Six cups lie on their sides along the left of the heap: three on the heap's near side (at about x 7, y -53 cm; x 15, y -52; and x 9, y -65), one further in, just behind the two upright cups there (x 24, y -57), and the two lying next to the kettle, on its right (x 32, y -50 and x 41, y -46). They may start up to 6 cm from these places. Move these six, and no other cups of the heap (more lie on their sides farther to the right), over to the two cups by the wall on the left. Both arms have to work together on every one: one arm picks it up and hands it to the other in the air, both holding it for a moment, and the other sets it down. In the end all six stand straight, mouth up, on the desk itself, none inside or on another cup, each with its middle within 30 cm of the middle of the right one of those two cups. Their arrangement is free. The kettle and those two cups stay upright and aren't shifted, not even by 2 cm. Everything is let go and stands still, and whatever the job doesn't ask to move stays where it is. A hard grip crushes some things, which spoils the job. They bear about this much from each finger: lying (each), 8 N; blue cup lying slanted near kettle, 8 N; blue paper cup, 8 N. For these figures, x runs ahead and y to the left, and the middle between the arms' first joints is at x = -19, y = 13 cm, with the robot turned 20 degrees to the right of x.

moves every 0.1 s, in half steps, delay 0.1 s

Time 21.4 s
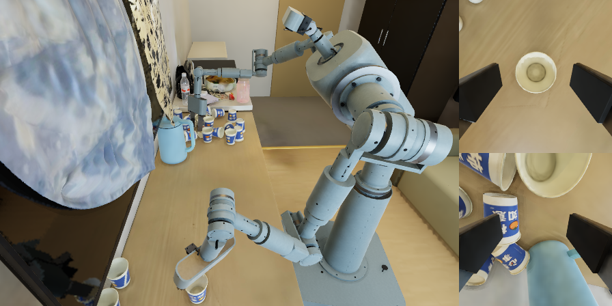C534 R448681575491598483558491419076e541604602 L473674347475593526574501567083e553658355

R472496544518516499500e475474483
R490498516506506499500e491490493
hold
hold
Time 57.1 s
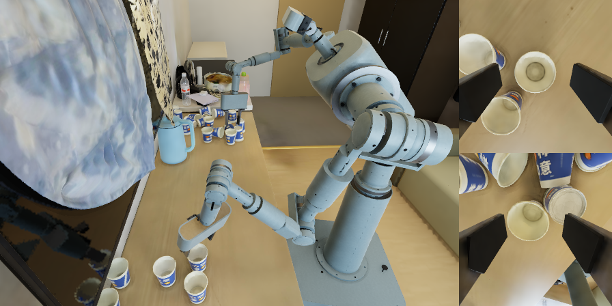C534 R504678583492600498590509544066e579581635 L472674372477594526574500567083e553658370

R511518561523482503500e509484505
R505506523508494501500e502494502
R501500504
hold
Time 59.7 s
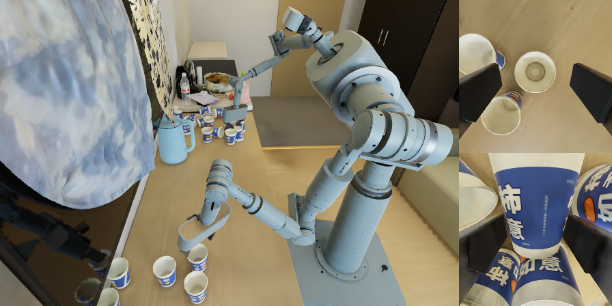C534 R502700593489599507586506551063e577586633 L472674372477594526574500567083e553658370

R500500498500500500495
hold
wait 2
R498492502
R497486505
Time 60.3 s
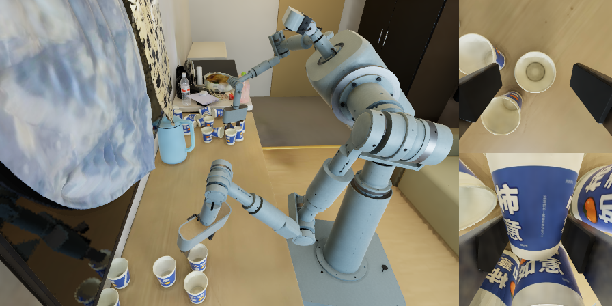C534 R503700593489599508586505551057e577586633 L472674372477594526574500567083e553658370

R493466509
R490450514
R486430516
R486418518
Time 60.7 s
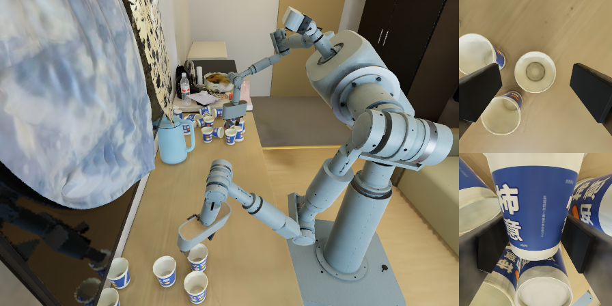C534 R502692595490599508586505551057e578583634 L472674372477594526574500567083e553658370

R486418514
R488424512
R491444505
R494462503
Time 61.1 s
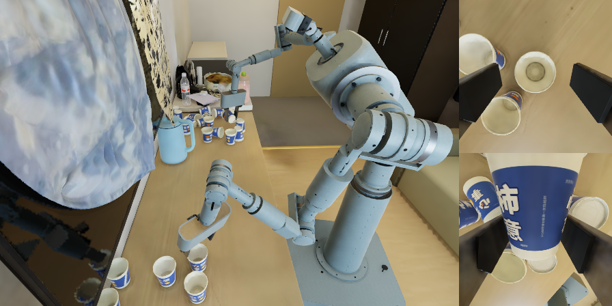C534 R499675598490599508586505551057e580577636 L472674372477594526574500567083e553658370

R498482500502476500500
R498494500506452497500
R500500500507430495500
R500500500509416493500
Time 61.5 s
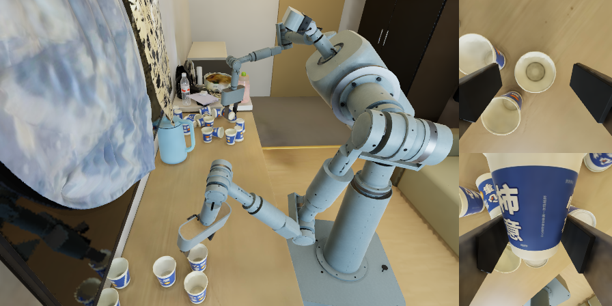C534 R499673598489599507563501577057e580575636 L472674372477594526574500567083e553658370

R500500500511412492500
R500500500509412493500
R500500500509412493500
R498498500509412495500
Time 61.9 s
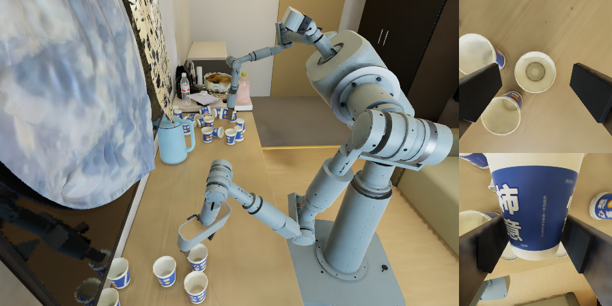C534 R500673598490599508500492600057e580574636 L472674372477594526574500567083e553658370

R500498500509410495500
R500500500511410492500
R500500500511412492500
R500500500509412493500
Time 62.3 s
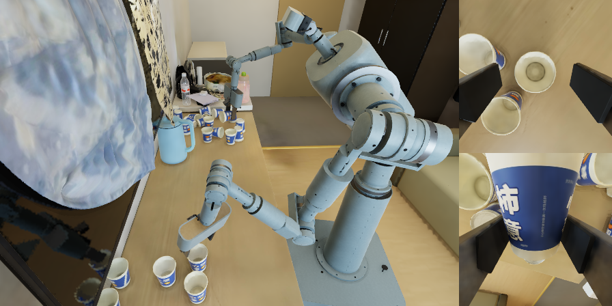C534 R499673598490599508436487576057e580573636 L472674372477594526574500567083e553658370

R500500502507428495500
R500500500506444497500
R500500500504470497500
R500500500502494498500
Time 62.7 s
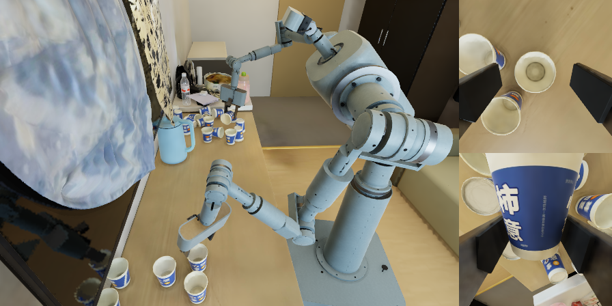C534 R499673598489599508410487542057e580573636 L472674372477594526574500567083e553658370

hold
hold
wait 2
R499502482494496499500e500506500
R501508435479488495500e493524497
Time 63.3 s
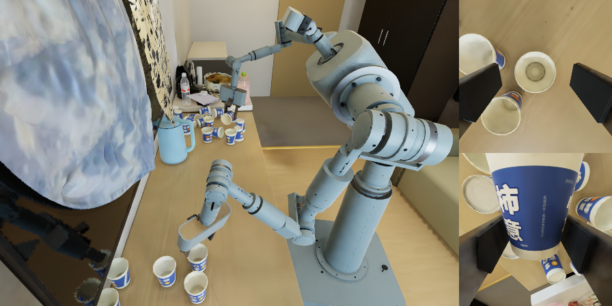C534 R499673597490599506410488541057e579575635 L472674372477594526574500567083e553658370

R501508379463478493500e486546490
R500500334447468494500e482566484
R501482312435464495500e485580480
R497460314432468502500e491588477
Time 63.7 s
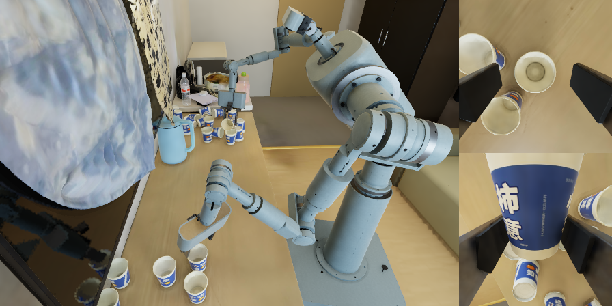C534 R499671564497595468402504521057e577585633 L472674372477594526574500567083e553658370

R493442337430472508500e501586476
R492436374437478511500e507578477
R490442415451488511500e512562482
R493462454471494508500e508538489
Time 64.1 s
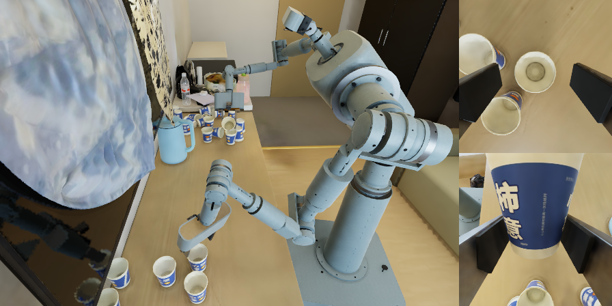C534 R497660538499574432400502504057e576599629 L472674372477594526574500567083e553658370

R498486484488498504500e505516495
hold
hold
hold
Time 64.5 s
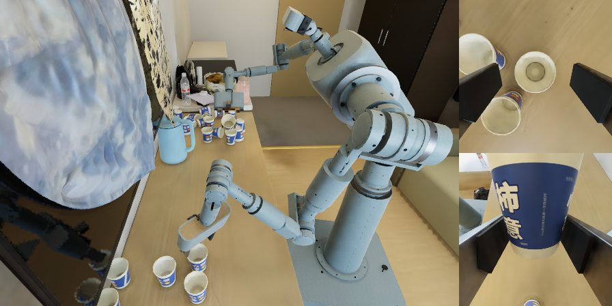C534 R497657534499567426400500502057e577603628 L472674372477594526574500567083e553658370

hold
L492498515500502502500e498500502
L473496554505510507500e495498507
L451492610512520512500e492496515
L441484668519528518500e487494522
L447472720525536521500e486492528
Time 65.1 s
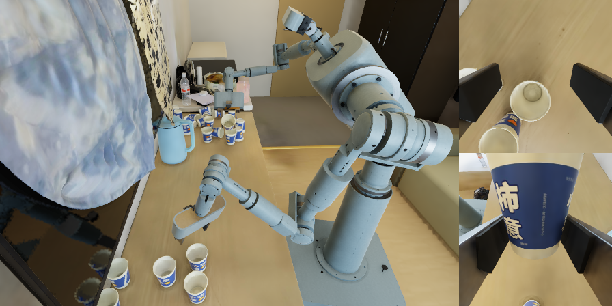C534 R497657534499567426400500502057e577603628 L463673393472589536582502557083e552657373

L467458759531540520500e485490535
L497444787535542519500e485488538
L535434800539542517500e486488540
L573426795540540510500e488486540
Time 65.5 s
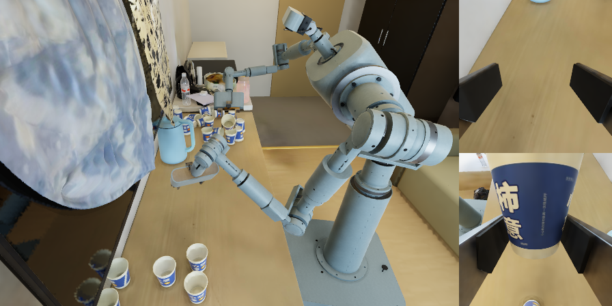C534 R497656534499567426400500502057e577603628 L459664444474575561594504535083e549655379

L602422772539538506500e488484542
L622424741537536503500e490484540
L628434700530532500500e491486536
L619446655524526499500e492488529
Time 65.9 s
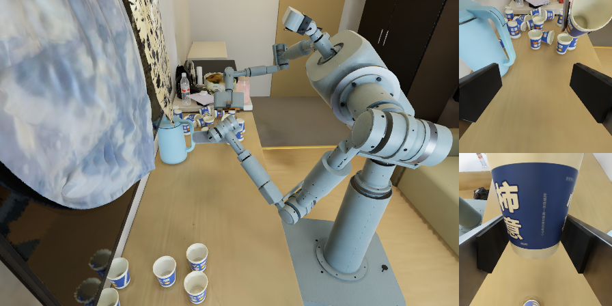C534 R497656534499567426400500502057e577603628 L480648499491552585600502510083e547652387

L595460610518518497500e495490523
L557478560510510497500e498494514
L523492521e499498506
L505498503
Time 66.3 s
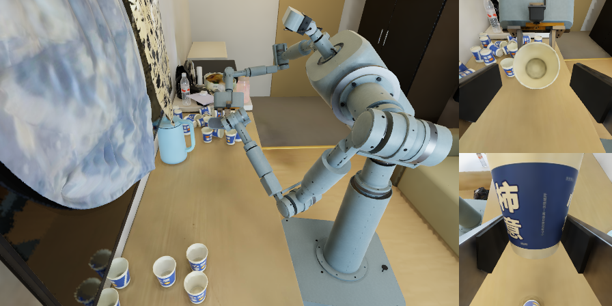C534 R497657534499567426400500502057e577603628 L497641519502542591600499498083e546651391

hold
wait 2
L499508520e500494512
L500524559e500486530
L503528564e501484534
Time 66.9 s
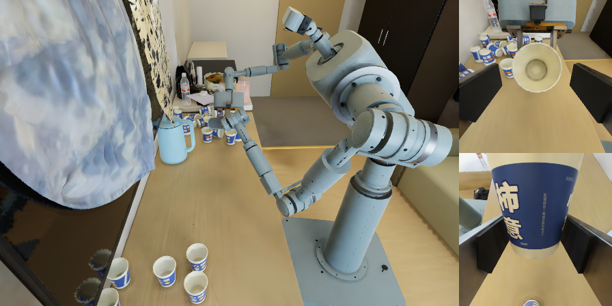C534 R497657534499567426400500502057e577603628 L496643525502542591600499499083e546650393

L505514534e501492518
L501502508
hold
hold
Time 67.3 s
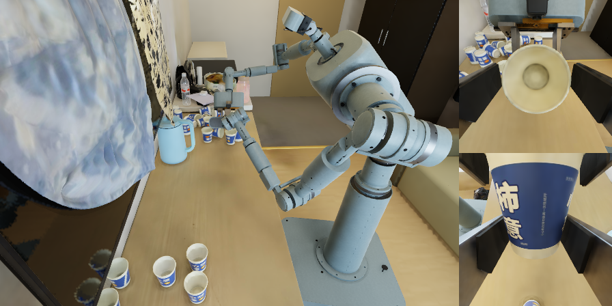C534 R497657534499567426400500502057e577603628 L497645529502542591600499498083e546648396

hold
L500500500500500500483
L500500500500500500483
L500500500500500500494
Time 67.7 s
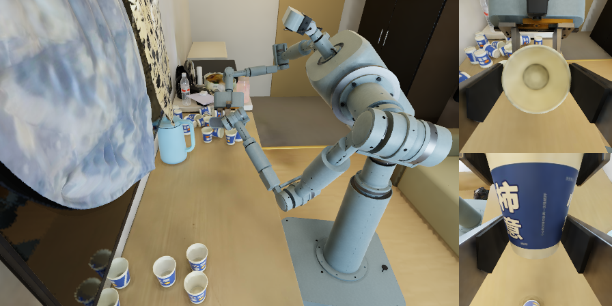C534 R497657534499567426400500502057e577603628 L497645529502542591600499498069e546648396

hold
hold
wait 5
R500500500500500500527
R498500500500500500527
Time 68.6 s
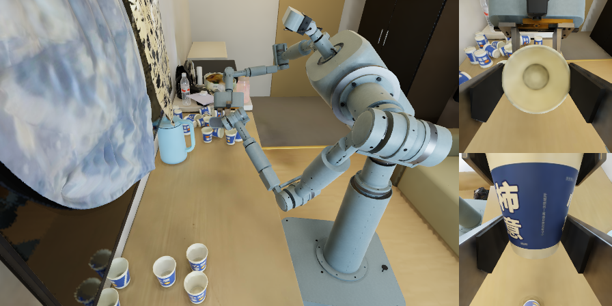C534 R497657534499567426400500502071e577603628 L497645529502542591600499498069e546648396

R500500500500500500512
hold
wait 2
R500488512
R499474524
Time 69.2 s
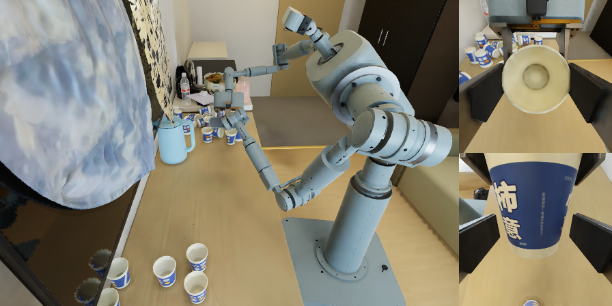C534 R497656535499567426400500502084e578602629 L497645529502542591600499498069e546648396

R500454542
R500440557
R497464537
R497490510
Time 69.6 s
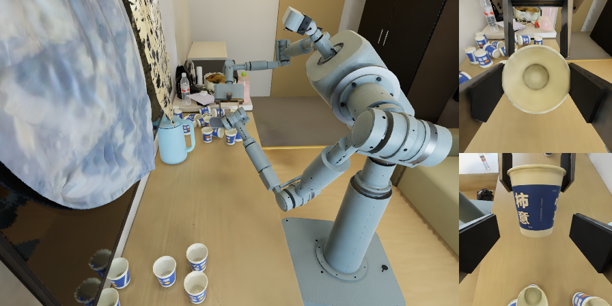C534 R497647543499567426400500502084e580598631 L497645529502542591600499498069e546648396

hold
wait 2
L486510486496498501500e499502496
L444534445488490502500e496504484
L389564391478480501500e491510469
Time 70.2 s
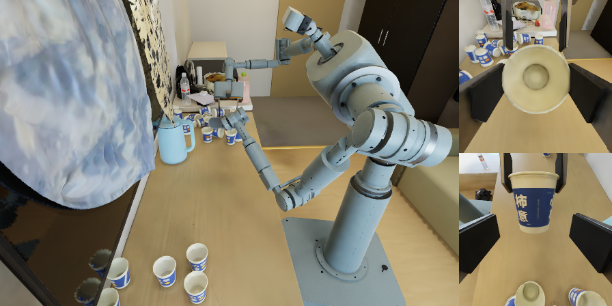C534 R496646544498567426400500502084e580597631 L493647525499545589600499501068e545649394

L348588332469472498500e486512456
L328600276463466495500e484512446
L329602228458460492500e483512440
L348594190456456490500e485512436
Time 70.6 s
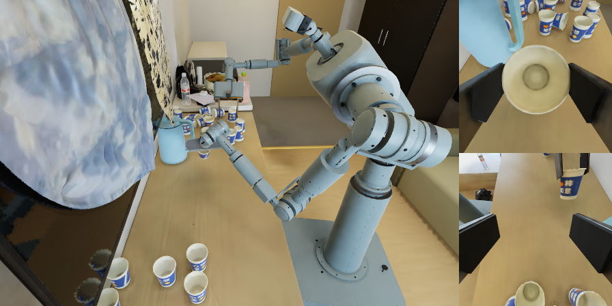C534 R496646544498567426400500502084e580597631 L459668480482568571597499525068e543651385

L419550314475472494500e490506461
L442538308477472491500e493504463
L444546227467462483500e489504451
L456542193467454481500e488504443
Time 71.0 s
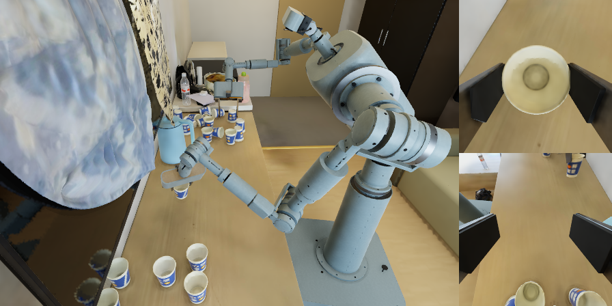C534 R496646544498567426400500502084e580597631 L443680427474585546587499549068e541652376

L488522247475462483500e493502454
L505512313482470486500e495502466
L508504390489482492500e497500480
L504500459496494499500e499500492
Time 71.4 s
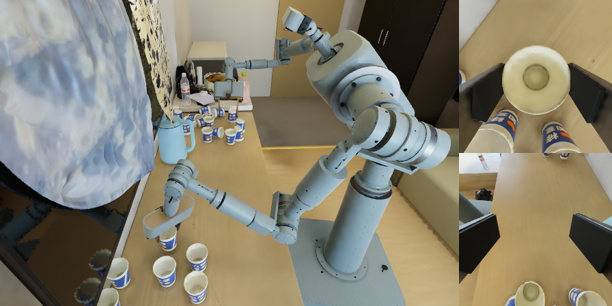C534 R496646544498567426400500502084e580597631 L443683385475593528574500567068e539653368

L499498492
hold
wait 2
R500500500500488514500 L500512500
R500500502502474528500 L500522500
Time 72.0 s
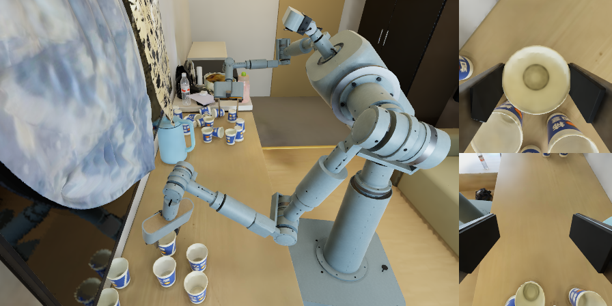C534 R496646544498567426400498500084e580597631 L443683385474593527574500568068e539653366

R500500502502462540500 L502526500e509508466
R498500500501454550500 L502526500e508508458
R498500498500462544500 L501522496
R500500498499470535500 L502514498
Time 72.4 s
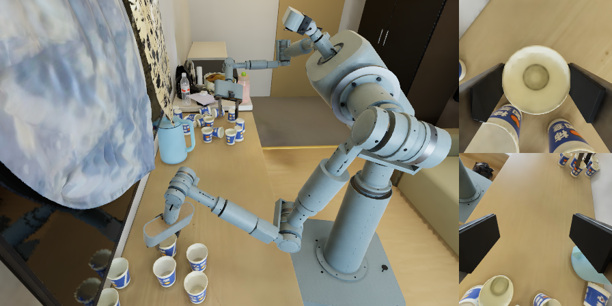C534 R497646544498567426412464470084e580599631 L443688385474593528574500567068e541654362

R500500500501484518500 L500506500500500498515
L500502500500500498515e498500486
Le500502488
hold
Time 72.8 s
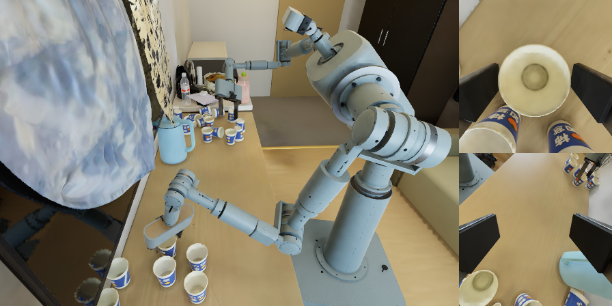C534 R497647544498567426417457463084e580599630 L443689385475593528574500567083e541654361

hold
hold
L502488498
L503476495
L503472495
